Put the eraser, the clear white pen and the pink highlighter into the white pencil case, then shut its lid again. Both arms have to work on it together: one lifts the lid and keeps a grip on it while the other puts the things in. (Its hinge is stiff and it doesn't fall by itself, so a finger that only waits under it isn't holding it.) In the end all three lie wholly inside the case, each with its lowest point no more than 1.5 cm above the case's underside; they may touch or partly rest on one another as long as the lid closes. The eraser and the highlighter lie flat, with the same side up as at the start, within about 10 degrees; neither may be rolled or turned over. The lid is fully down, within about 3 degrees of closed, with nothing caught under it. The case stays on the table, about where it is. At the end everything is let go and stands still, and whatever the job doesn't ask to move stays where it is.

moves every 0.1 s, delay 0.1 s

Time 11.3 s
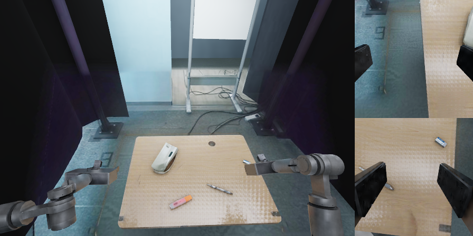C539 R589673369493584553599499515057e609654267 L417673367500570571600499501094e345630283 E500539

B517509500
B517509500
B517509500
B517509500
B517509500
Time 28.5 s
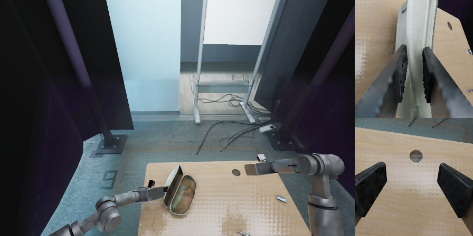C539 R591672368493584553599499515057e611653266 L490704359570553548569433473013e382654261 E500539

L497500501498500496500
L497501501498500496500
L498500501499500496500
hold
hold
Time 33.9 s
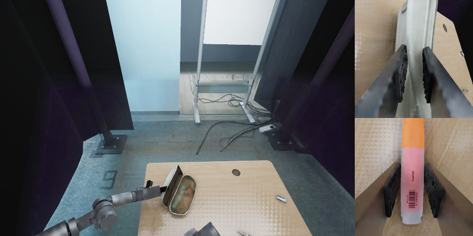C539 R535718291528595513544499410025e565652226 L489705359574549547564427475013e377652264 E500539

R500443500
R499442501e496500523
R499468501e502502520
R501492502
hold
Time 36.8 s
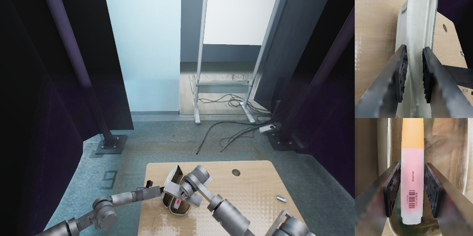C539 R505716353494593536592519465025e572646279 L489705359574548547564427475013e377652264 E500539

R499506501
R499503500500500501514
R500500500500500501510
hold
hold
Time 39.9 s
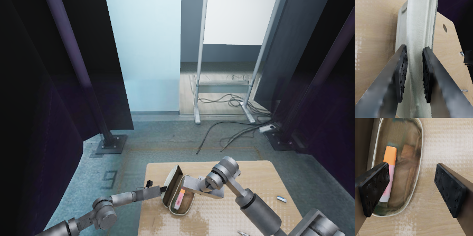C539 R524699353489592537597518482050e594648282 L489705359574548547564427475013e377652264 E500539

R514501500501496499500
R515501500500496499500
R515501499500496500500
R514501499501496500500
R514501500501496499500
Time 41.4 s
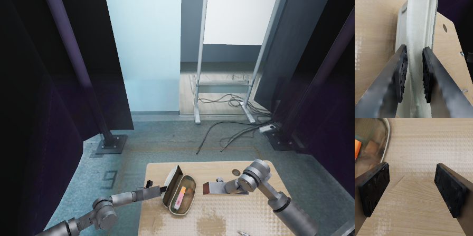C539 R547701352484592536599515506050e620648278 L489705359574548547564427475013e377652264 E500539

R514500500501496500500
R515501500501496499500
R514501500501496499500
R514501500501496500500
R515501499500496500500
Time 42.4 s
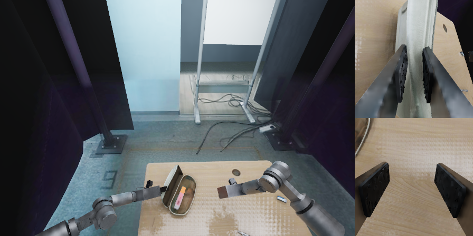C539 R562703352479591535596513523050e637645274 L489705359574548547564427475013e377652264 E500539

R514501500501496499500
R514501500501496499500
R514501500500496500500
R514500500500496500500
R515500500501496499500
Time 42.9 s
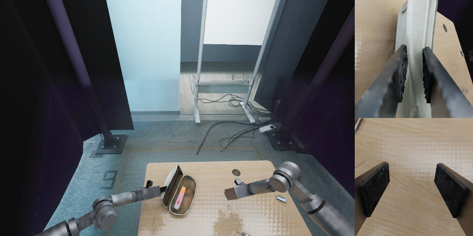C539 R568703352477591535595512530050e643643272 L489705359574548547564427475013e377652264 E500539

R514501500501496499500
R514501499500496500500
R514501499500496500500
R514501500501496499500
R514501500501496499500
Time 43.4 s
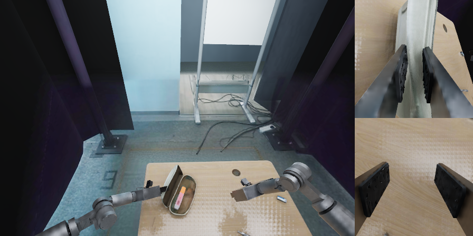C539 R576703353475591534592511538050e651640270 L489705359574548547564427475013e377652264 E500539

R515501499500496500500
R515500499500496500500
R514500500501496499500
R514501500501496499500
R514501499500496500500
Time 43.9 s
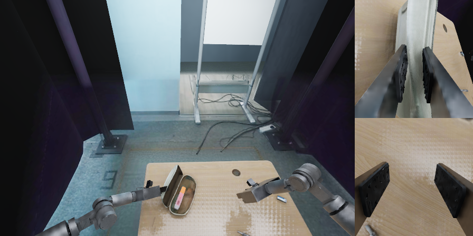C539 R584704352474591533589509546050e657637268 L489705359574548547564427475013e377652264 E500539

R514501499500496500500
R514501500501496499500
R514501500501496499500
R514500500500496500500
R514500500500496500500
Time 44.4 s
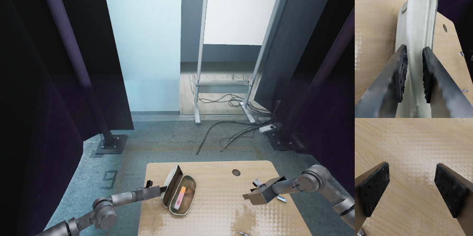C539 R591705352472591531585508553050e662634265 L489705359574548547564427475013e377652264 E500539

R514500500501496499500
R514501499501496499500
R514501499500496500500
R514501500500496500500
R514500500501496499500
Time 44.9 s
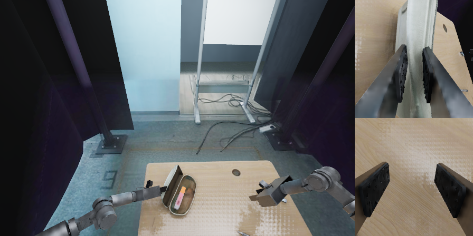C539 R598706351470591530581507559050e666631263 L489705359574548547564427475013e377652264 E500539

R514500500501496499500
R515501500500496500500
R514501500500496500500
R514500500501496499500
R514500500501496499500
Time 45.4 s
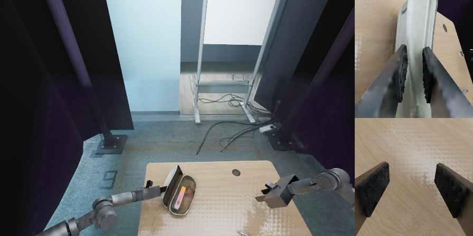C539 R605706351469591528576505565050e669628261 L489705359574548547564427475013e377652264 E500539

R513500500500496500500
R514500500500496500500
R514500500501496500500
R514501500501496499500
R514501499500496499500
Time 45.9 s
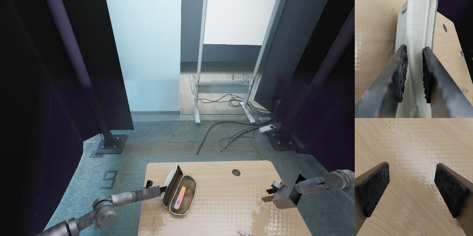C539 R614707351468591527569504572050e673626260 L489705359574548547564427475013e377652264 E500539

R514501499500496500500
R514500500501497500500
R514500500501496499500
R514500500500496499500
R513501500500496500500
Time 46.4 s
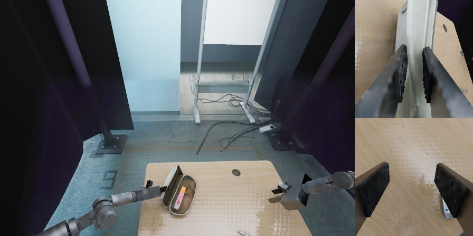C539 R620708351467591525564502577050e675624259 L489705359574548547564427475013e377652264 E500539

R513501500501496500500
R514501499501496500500
R513500500500496500500
R511500500500497499500
R510500500501497499500
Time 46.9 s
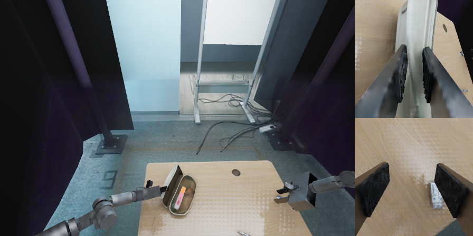C539 R627708351465591524558501581050e676623258 L489705359574548547564427475013e377652264 E500539

R510500500
R509500500500498500500
R507500500500497500500
R506499500
R505500500500498500500
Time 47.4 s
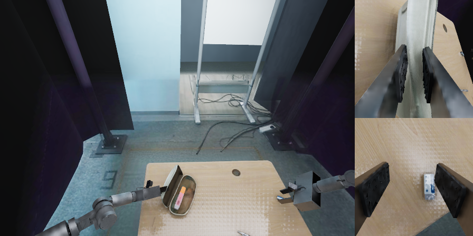C539 R632709351465591523554500584050e677622258 L489705359574548547564427475013e377652264 E500539

R505500500
R505499500501499500500
R504500500
R505500500500499500500
R504500500500498500500
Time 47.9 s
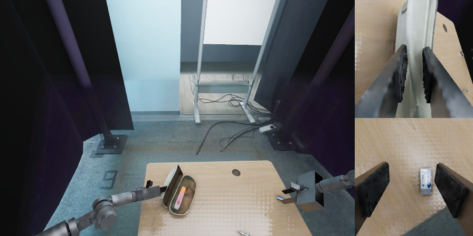C539 R635709351464591522552500585050e677621258 L489705359574548547564427475013e377652264 E500539

R504499501
R504499500500499499500
R504500500
R504500500500498500500
R504499500
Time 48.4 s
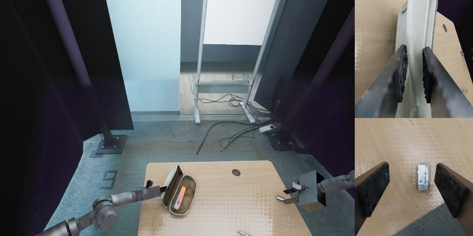C539 R637709351465591521550499587050e677621258 L489705359574548547564427475013e377652264 E500539

R503499501
R504500500501499500500
R503500500
hold
hold
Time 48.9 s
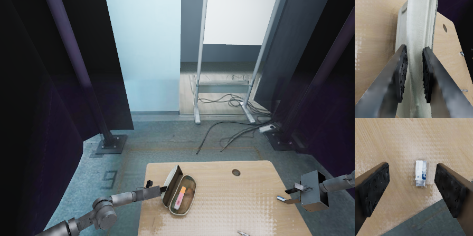C539 R639709351464591521548499587050e677621259 L489705359574548547564427475013e377652264 E500539

hold
hold
R501504504500500500492
R501508508499500500492
R501509510
R500509510500501500500
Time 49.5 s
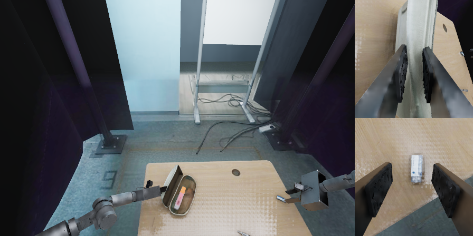C539 R640712353464591521549499587043e676622260 L489705359574548547564427475013e377652264 E500539

R499505505
R499507502500501500495
R500511501500500500495
R500514500
R499512500
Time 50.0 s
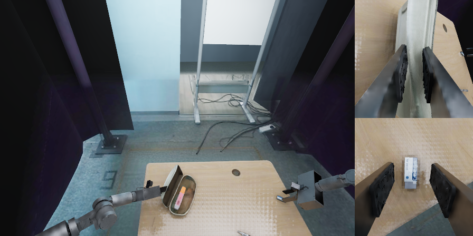C539 R641717355465591521550499587039e673624263 L489705359574548547564427475013e377652264 E500539

R499509499500500500493
R499509500500501500493
R500505500500500500476
R499501500500500500478
R500500500500500500492
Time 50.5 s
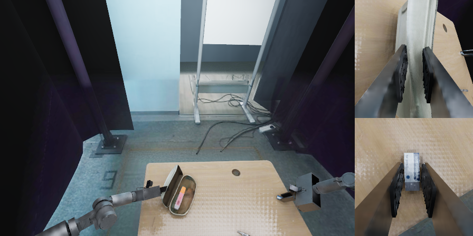C539 R640721355465591521550499587016e672625263 L489705359574548547564427475013e377652264 E500539

R500500500500500500495
R500499500500500500495
R500499500500500500495
R500475500500500500505
R500450500
R501442501
R503442501
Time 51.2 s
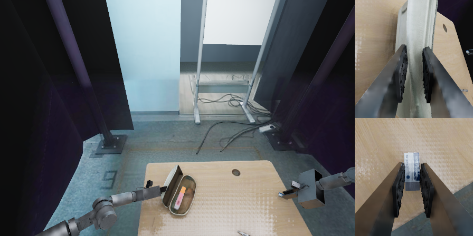C539 R639705354464591520549500587016e676621262 L489705359574548547564427475013e377652264 E500539

R503466501
R502492501
hold
hold
hold
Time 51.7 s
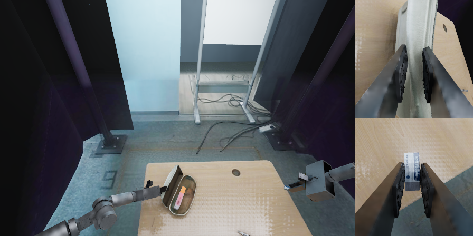C539 R640696356465591522550498587016e679617262 L489705359574548547564427475013e377652264 E500539

R499501501e499501501
R494504504499502499500e495504504
R487509508498504499500e490509508
R481513512499505499500e484513512
R475516516499507498500e479517514
R469519518498509498500e473521517
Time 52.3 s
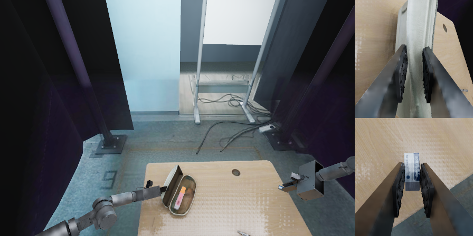C539 R634701359468592521555500583016e674622266 L489705359574548547564427475013e377652264 E500539

R462520521498511498500e467524520
R457520522499512498500e462524519
R451520523499513499500e457525519
R446520523499515499500e450526519
R443517522500517500500e446525516
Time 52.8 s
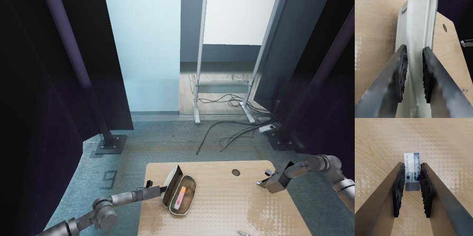C539 R610713372478594526576499565016e651635276 L489705359574548547564427475013e377652264 E500539

R440515520501518500500e442523513
R434512518501519501500e437521512
R434508515501519501500e435517509
R434504512501519502500e433514505
R432501508502520503500e431511502
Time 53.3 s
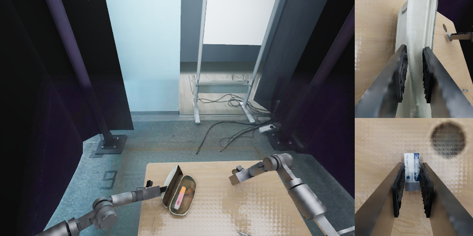C539 R580718380487593534593500536016e622645281 L489705359574548547564427475013e377652264 E500539

R433498504502520503500e434507498
R433495500502520504500e433503496
R436492497502519504500e436499493
R441490494501518504500e439496491
R446487493502517505500e444493490
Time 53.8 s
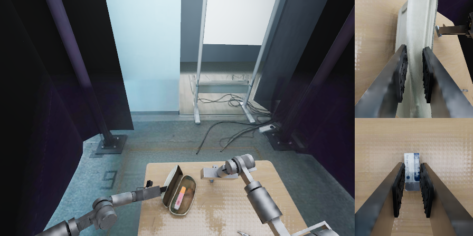C539 R544716381496591541600507494016e585648279 L489705359574548547564427475013e377652264 E500539

R451487491502516505500e450492488
R456487489501514504500e455490489
R463487490501512503500e461489489
R468488491501510503500e467490490
R474490492501508502500e475491492
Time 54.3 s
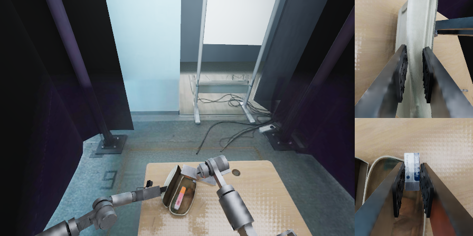C539 R523709376500590544594515468016e563644273 L489705359574548547564427475013e377652264 E500539

R481492494501505502500e482493494
R490495497e490496496
R496498499e496498499
R500499500
hold
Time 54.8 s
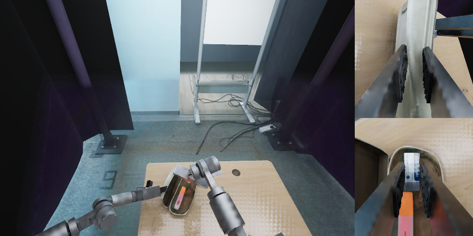C539 R518708374500590544592517464016e556641271 L489705359574548547564427475013e377652264 E500539

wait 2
R498505501
R497511502500501500500
R497512502
R496512502e512501512
R496512503e514501514
R496511503
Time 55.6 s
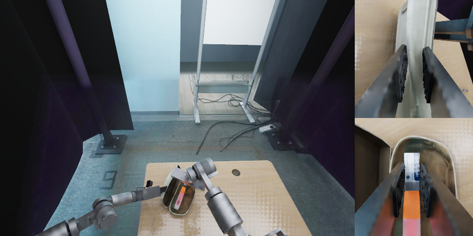C539 R514714374500590544591518463016e558641274 L488705359574548547564427475013e377652264 E500539

R498510503
R498507501
R499506501e508500508
R500504500500501500514e508500507
R501499501500500500510
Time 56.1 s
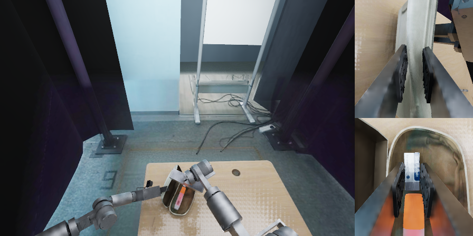C539 R513718375500590544591518463020e560641277 L489705359574548547564427475013e377652264 E500539

hold
hold
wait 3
R502484499
R504468498
R506455497500501500524
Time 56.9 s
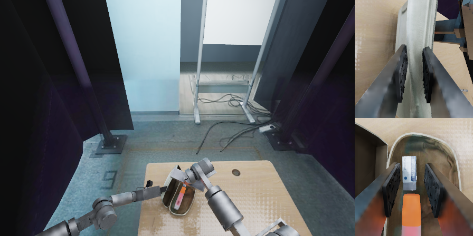C539 R514713375500590544591518463026e561641277 L489705359574548547564427475013e377652264 E500539

R507446498500501500524
R504469497500500500507e509500508
R501492500e510500508
hold
hold
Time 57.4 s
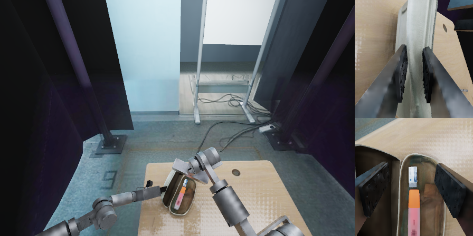C539 R516698374500589545591518463050e564642279 L489705359574548547564427475013e377652264 E500539

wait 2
R502500501500499500500e503500501
R509501504501496499500e511503502
R519502508502492498500e523507503
R528504511503489497500e536510504
R534505511504485496500e547512503
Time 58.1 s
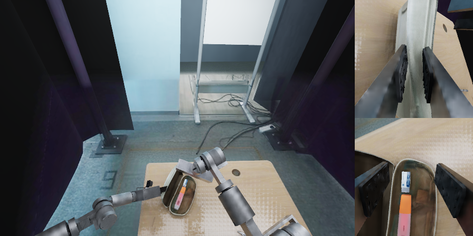C539 R522699377498589546594517471050e571644280 L489705359574548547564427475013e377652264 E500539

R540505508505481495500e557512501
R546506502505478493500e566511498
R548508494504476492500e573508495
R548509485504474492500e576503491
R550511474503471491500e582498486
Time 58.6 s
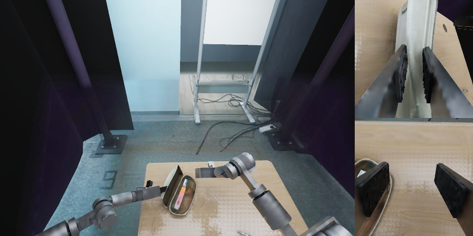C539 R545702377486585551598504519050e608648278 L489705359574548547564427475013e377652264 E500539

R549512463501471491500e582491483
R545512451499471492500e579486479
R544512441498471493500e575480474
R544512433496471493500e572475471
R541509431495474495500e563472471
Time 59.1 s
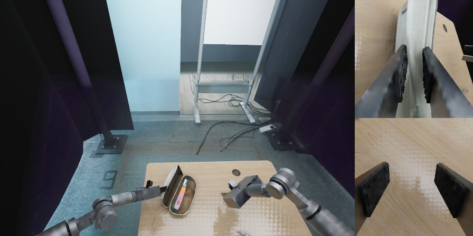C539 R569708349473588539572491569050e648641267 L489705359574548547564427475013e377652264 E500539

R539506431495477496500e557469470
R534504431494480497500e549469472
R528500437494483499500e540471475
R524498449495488500500e531475478
R516498462496492500500e521482484
